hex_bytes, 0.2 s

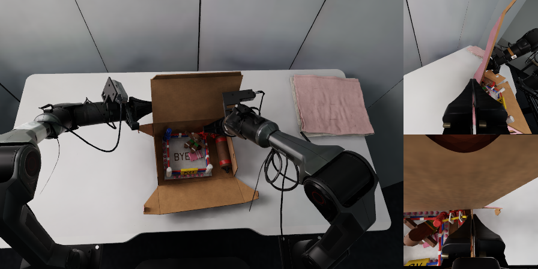R 110 766 371, 0 93 37, 99 -5 13, 3. L -117 676 388, 90 30 32, 43 -39 -82, 0. Camera 859, 3 91 41, 100 -3 0

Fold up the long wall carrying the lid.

8008008008028017F9FFF7F18057F1800800800FFF
